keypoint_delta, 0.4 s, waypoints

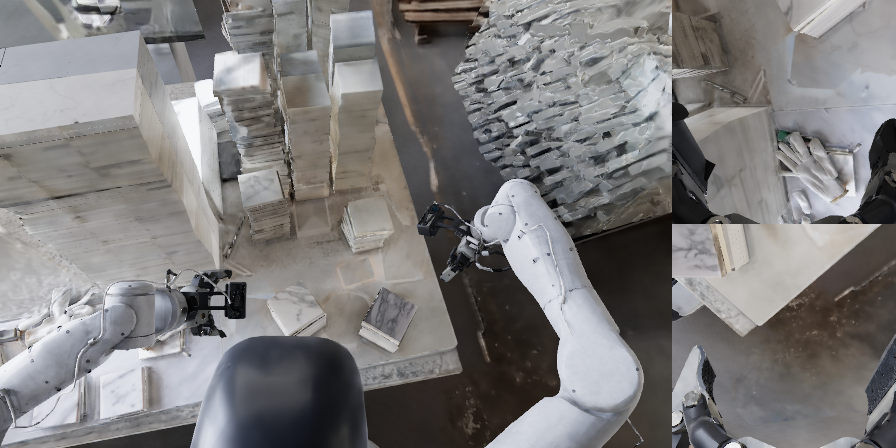R 294 946 412, -22 97 1, 51 11 85, 117. L -218 924 298, 43 83 36, 3 39 -92, 119. Camera 1176, 2 88 47, 100 -2 0

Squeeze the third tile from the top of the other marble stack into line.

done
